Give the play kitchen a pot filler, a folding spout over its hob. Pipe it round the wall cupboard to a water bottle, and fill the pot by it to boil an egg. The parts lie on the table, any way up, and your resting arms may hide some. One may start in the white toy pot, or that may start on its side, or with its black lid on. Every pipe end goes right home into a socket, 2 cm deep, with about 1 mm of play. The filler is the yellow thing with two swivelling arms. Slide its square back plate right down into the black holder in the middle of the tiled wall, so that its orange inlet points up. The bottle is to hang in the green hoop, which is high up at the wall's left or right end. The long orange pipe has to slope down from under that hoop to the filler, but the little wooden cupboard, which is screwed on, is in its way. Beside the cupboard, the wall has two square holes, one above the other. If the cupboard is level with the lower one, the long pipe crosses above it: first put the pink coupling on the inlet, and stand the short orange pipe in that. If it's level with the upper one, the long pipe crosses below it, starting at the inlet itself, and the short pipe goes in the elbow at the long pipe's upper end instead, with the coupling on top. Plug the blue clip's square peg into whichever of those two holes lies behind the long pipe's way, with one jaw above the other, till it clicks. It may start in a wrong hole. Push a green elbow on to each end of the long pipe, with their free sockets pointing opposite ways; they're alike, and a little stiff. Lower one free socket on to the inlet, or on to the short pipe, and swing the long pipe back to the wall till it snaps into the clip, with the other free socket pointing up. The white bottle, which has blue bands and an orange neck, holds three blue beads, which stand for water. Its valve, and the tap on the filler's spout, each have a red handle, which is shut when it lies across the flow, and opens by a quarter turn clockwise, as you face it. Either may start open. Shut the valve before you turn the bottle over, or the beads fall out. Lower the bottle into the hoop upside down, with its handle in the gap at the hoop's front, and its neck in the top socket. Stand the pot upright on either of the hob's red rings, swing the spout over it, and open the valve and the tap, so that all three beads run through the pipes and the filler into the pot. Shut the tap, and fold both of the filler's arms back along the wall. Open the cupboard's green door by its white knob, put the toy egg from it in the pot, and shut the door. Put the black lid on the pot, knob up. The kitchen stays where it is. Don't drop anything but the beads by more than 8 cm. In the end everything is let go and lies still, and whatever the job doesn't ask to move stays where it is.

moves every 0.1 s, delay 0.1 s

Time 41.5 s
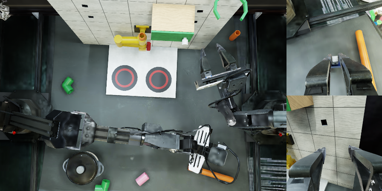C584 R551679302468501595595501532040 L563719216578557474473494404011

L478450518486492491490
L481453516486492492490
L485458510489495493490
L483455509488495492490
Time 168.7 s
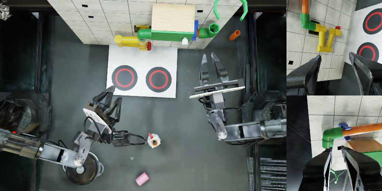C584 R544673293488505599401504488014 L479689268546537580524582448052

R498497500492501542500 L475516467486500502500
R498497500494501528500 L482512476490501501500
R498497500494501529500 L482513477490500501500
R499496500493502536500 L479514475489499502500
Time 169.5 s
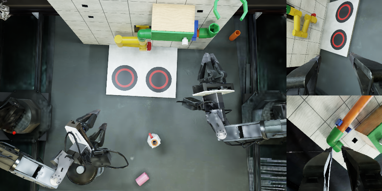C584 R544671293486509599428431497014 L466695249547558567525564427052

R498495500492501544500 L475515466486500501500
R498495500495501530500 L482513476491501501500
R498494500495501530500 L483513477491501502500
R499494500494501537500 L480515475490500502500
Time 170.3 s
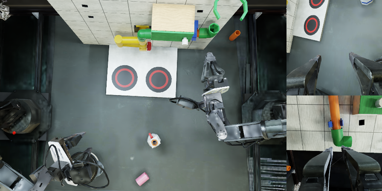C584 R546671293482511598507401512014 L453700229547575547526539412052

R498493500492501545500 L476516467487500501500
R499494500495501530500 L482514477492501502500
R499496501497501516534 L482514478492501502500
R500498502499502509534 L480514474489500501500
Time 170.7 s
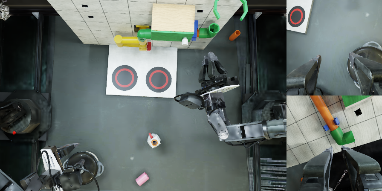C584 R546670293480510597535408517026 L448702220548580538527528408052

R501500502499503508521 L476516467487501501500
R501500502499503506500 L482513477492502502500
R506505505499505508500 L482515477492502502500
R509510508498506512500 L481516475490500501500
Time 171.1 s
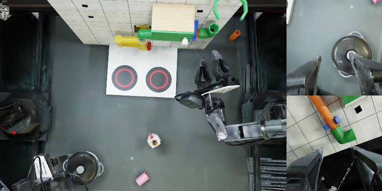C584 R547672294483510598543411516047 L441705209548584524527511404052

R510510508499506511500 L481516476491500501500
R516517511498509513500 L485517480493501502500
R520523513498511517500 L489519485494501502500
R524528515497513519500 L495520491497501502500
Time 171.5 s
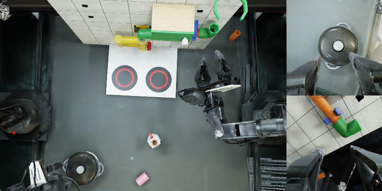C584 R551678296489510599556419514047 L437707202549586515527501404052

R525529516497513519500 L498520497
R525529516498513519500 L500518500501500501500
R524529516498513519500 L501515503
R525529515497514519500 L500513504503500501500
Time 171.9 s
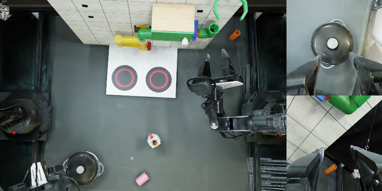C584 R560689301502512599577436506047 L437710200549586511526497404052

R525529515497514519500 L500511504503500502500
R525530515497513519500 L500510503503500502500
R525531515497513519500 L499510504503500502500
R525530515497513520500 L499509503503500502500
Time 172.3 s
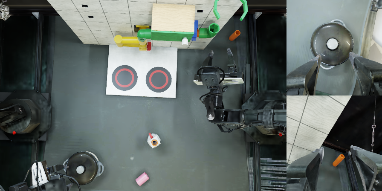C584 R566699305512516598588453497047 L437710200549586511527497404052

R525530515497514520500 L499510504503500502500
R526531514497514519500 L499510504503500502500
R526531514497514519500 L499509503503500502500
R526531514497513519500 L499509503503500502500
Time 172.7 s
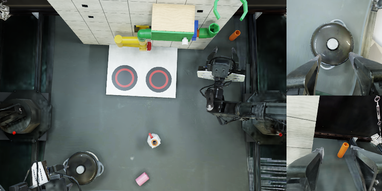C584 R573710309522523595595474484047 L437710200549586511527497404052

R526530513498513518500 L499509503503501502500
R519520509498509512500 L499509504503500501500
R516516508498508510500 L499509504503500502500
R515515509499507509500 L499509504503500502500
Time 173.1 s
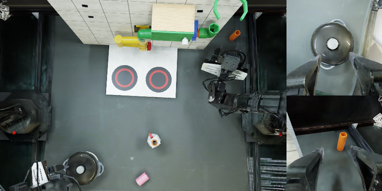C584 R579718313528530591596490474047 L437710200549586512527498404052

R516514509499507509500 L499509503503501502500
R515512508499506506500 L499509503503501501500
R513509508499505505500 L499509503503500501500
R512507507500504504500 L499509503503500501500
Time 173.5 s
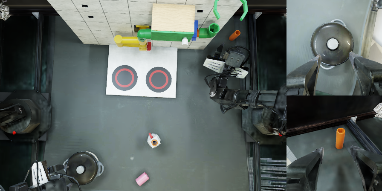C584 R583723315530533589595497469047 L437710200549586512527498404052

R510505506500503503500 L499509503503500502500
R510504505 L498509503503501502500
R510503506 L498509504503501502500
R509503506 L499509503503500502500
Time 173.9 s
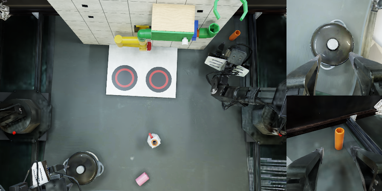C584 R584724317530534589595499468047 L437710200549586512527498404052

R508502505 L499509503503500502500
R508501504 L498510503503501502500
R507500503 L498509503503500502500
R506500502 L499509504503500502500
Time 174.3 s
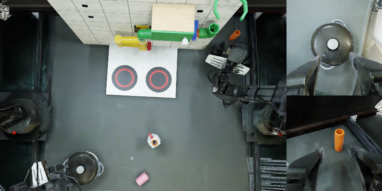C584 R585725319530534589595498468047 L437710201549586512527498404052

R506500501 L499509503503501502500
R506500500 L499509502503501502500
R506499500 L499509502503501501500
R505499500 L499510503503500502500
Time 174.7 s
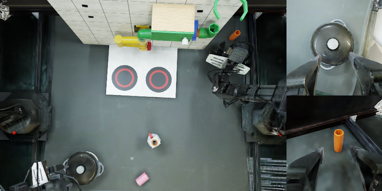C584 R585725319531534589595499468047 L437710201549586512527498404052

R503499501 L499509503503500502500
R504499500 L499510504503500502500
R504500500 L499508502
R504500500 L499508502
R503499501 L499508502
R504499500 L499509503503500501500
R504499500 L499509502503500501500
R504500501 L499507503
R502499501 L499506503
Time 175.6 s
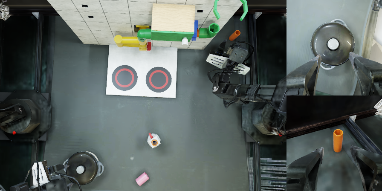C584 R585725319531534589595499468047 L437711201549587513527499404052

R503499500 L499506502
R504499500 L499506502
R504499500 L498506502
R503499500 L499506502
R503499500 L499506503
R503500500 L499506503
R503500500 L499506503
R503499500 L499506502
R503499500 L499506502
R503499500 L499505502
R503499500 L499503501
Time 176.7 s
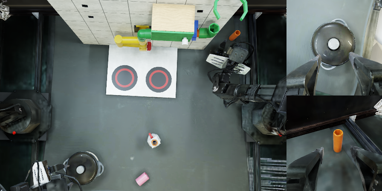C584 R586725319531534589595499468047 L437712201548587513527500404052

R504499500 L499504502
R505501501 L501506501
R506501503 L503509502
R507503508 L507515503
R510506511 L510520505
R512507515500502500500 L511522506502500502500
R511506515 L511521506
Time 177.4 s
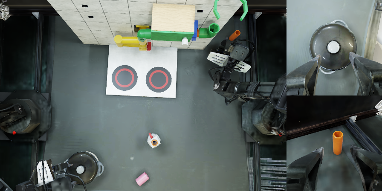C584 R588727323531534589594498467047 L441717201548587513527500404052

R509505513 L509517505
R507503512 L506514504
R505503511 L504511504
R504502510 L503510504
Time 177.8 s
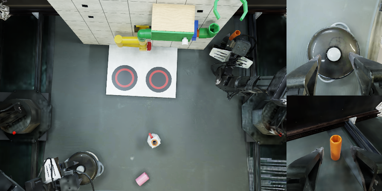C584 R590729326532534589594497467047 L443721202548587513526500404052

R504501509 L502509504
R503501509501502502500 L502508504
R503501509501502502500 L501508504
R502500507501502502500 L501506503
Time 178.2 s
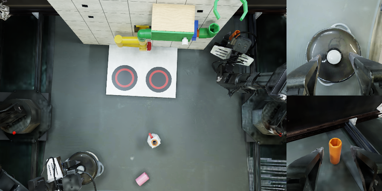C584 R591730328532534588594497467047 L444722202548587513526500403052

R501499506 L500505503
R500499505 L499504503
R501499504 L499504503
R501498503 L500504504
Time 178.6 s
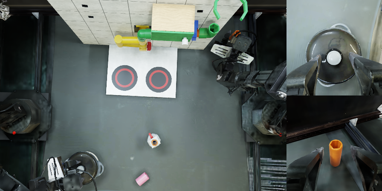C584 R592730329532534588594497467047 L444722202548587513526500403052

R500498503501501502460 L500504504501499500460
R500498503501501502460 L499505503501500501460
R500498503502501502466 L499504503501500501461
R501499502501502502480 L499504503501500501475
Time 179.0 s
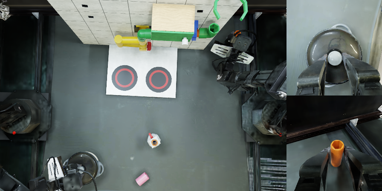C584 R591730330532534589594497467020 L444722202548587513526500403026

R502498502501502502480 L499504503501500501475
R501498502501502502480 L499504503501500501475
R500498502 L499504503
R501498501 L499504503
R502498501 L499504503
R500498502 L498504503
R501498502 L498504503
R501498502 L499504502
R501498501 L499504503
R501498502 L499504503
R500498502 L499504504
R500498502 L499504503
R501498501 L499504503
R501498502 L499504504
R501498502 L499504503
R500498502 L499504503
R501498502 L499503502
R501498502 L499503503
R501498502 L499504503
R501498502 L499504503
R501498501 L499504504
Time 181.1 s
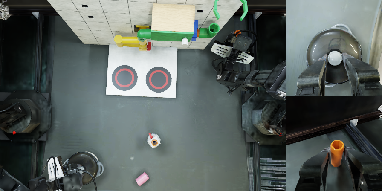C584 R592730330532534588594498466020 L444722202548587513526500403026

L499503503
L499504503
L499504503
L499504503
L499503502
L498504503
L499504503
L499504503
L499504503
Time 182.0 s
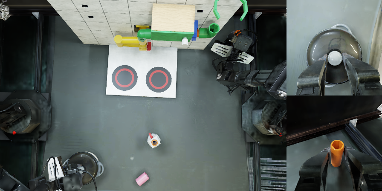C584 R592730330533533588594499466020 L444722202548587513526500403026

L499504503
L499504503
R500496500 L499500503
R501492500 L499496503
R499483497500498500490 L499490507501499501490
R497477493500496500490 L502483510500497500490
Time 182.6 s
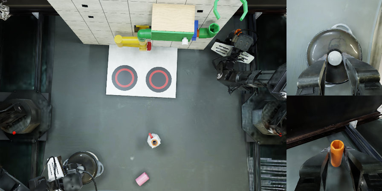C584 R591725330532533589594501466020 L443721204547587515526502404026

R493472485500493501490 L505482518500495500490
R490471479501490502490 L507483524499494499490
R488479480500490502490 L507488520499495499490
R489480478500489501490 L505493525499495499490
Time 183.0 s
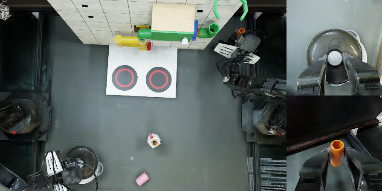C584 R589716326524532592596506473020 L446716210547587517532501405026

R488478475501487501490 L504498531500494500490
R486476473502485501490 L506499535500493500490
R486475473502485501490 L506501534500493500490
R487473474502485501490 L505503533500494500490
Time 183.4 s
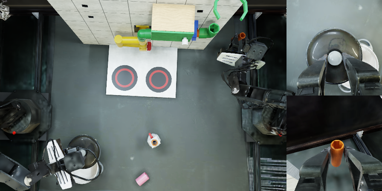C584 R585706318509530595599510487020 L447716221546586521539501408026

R487471475502485501490 L505504532500495500490
R491482483501490500490 L503503522501496500490
R491482484500491501490 L503506518501497500490
R490478483500490501490 L503509517500497500490
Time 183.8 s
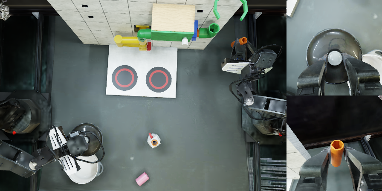C584 R583697312496528596599515499020 L449717230545586524544501410026

R485470480501487503490 L504512522500496500490
R488480486501490501490 L503508517
R486476487501491502490 L502512513
R484471487501491502490 L502516511501499500490
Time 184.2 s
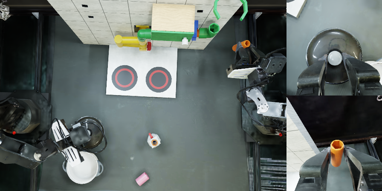C584 R581688307485526595598519510020 L450720236544586525548501412026

R480463485501490503490 L502520512
R484474489500492501490 L500515510
R483472491500493500490 L500515507500499500490
R481468492500494499490 L500517506
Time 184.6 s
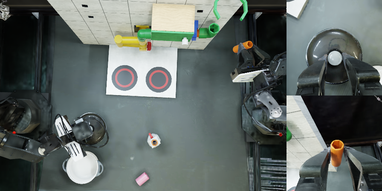C584 R577676303476526594596523518020 L451726239545586526549500413026

R479462491500493498490 L500520507501498501490
R482472493500494498490 L499515505
R481472497499496496490 L499514503
R477468501499498493490 L499515502
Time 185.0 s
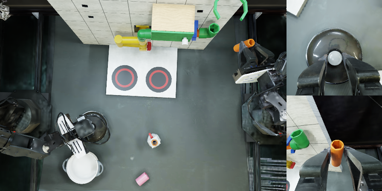C584 R573667302473527592595522522020 L451730241544586527551501414026

R473463503499499491490 L498517503
R479475502499499494490 L498512503
R477478507499500493490 L498510502
R473476511499502490490 L499511501
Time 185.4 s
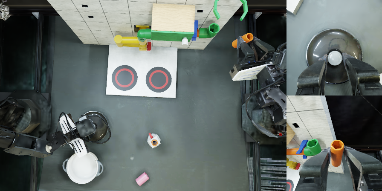C584 R568657302475530592596516521020 L451734240544586526550500414026

R468472515499503488490 L498513502
R476480511499502492490 L498510502
R476485512499501493490 L497508503
R474488512499501492490 L497507503
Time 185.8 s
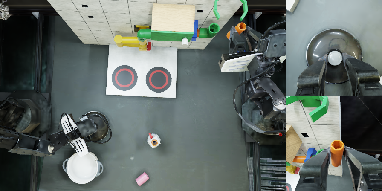C584 R561649306482535592598507517020 L452736240545585526550500414026

R474489513499501492490 L497507503
R477490511499501494490 L496508502
R481495510499501495490 L496508502
R482499509500500496490 L495508502
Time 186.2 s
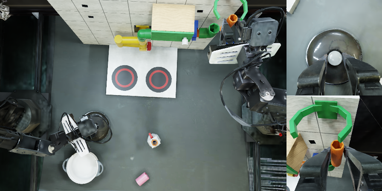C584 R554646310487538592599500514020 L452737240546585527550500414026

R484502508500500496490 L495507502
R486501506501499497490 L494508502
R489502504 L494508502
R491505503 L494508502
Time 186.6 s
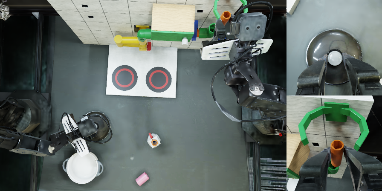C584 R552647312489539591599497513020 L453737240546585527550500414026

R492506502 L494508502
R493505502 L494508502
R495505502 L494508502
R494505502 L494507502
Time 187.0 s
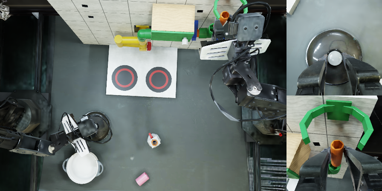C584 R551648312489539591599498513020 L453737240546585527550500414026

R495504502 L494508502
R494504502 L494508502
R494503501 L494508502
R495503501 L494508502
R494503502 L494507502
R494503502 L494508502
R494503502 L494508502
R494503502 L494508502
R494503501 L494507502
R495502502 L494508502
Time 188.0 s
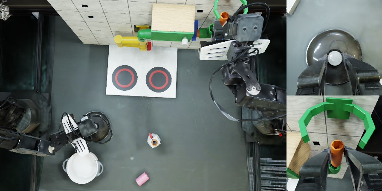C584 R551649312489539592599497514020 L453737240546585527550500414026

R495501501 L494508502
R496501501 L494508502
R496501501 L493508502
R496502500 L494508502
R496502500 L494508502
R496502500 L494507502
R496502501 L494507502
R496501500 L494508502
R497502500 L494508503
R498501500 L494507502
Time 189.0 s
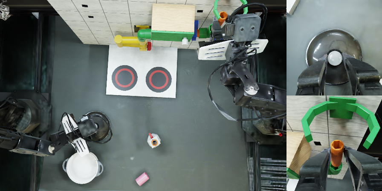C584 R550649312489538592599496514020 L453737240546585527550500413026

R497501500 L494507502
R497501500 L493508502
R497501500 L494508502
R497501500 L494508502
R497501500 L494507502
R498502500 L494508502
R497503500 L494507502
R496505499500499498490 L494507502
R496506498 L494508502
R496507498 L494507502
R497506498 L494508502
R495504498 L494507502
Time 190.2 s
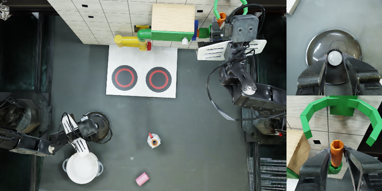C584 R550651312490539592599496513020 L453737240546585527550500413026

R495502498 L494507502
R496502498 L494508502
R496502498 L494508502
R496502498 L494507502
R496502498 L494507502
R496501498 L494508502
R497500499 L494507502
R496501498 L494508502
R497501498 L494507502
R497501498 L493508502
R497501498 L493508502
R497501499 L494508502
R497500499 L494507502
R497501498 L494508502
R497500498 L493508502
R497501499 L494508502
R497501499 L494507502
R498500499 L494507502
R498500499 L494508502
R498500499 L494507502
R497500498 L494507502
R497501498 L493508503
R498500499 L494507502
R498501499 L494507502
R498501499 L494507502
R498501499 L494508502
R498501499 L494507502
R499502499 L494507502
R498503499 L494507502
R499503499 L494507502
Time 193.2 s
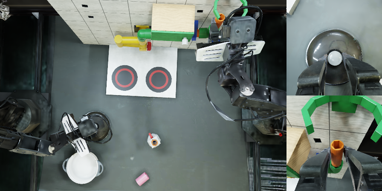C584 R550652312489539592599495514020 L453737240546585527550500413025

R499504499 L493508502
R498505499 L494507502
R499506499 L494507502
R498508499 L494507502
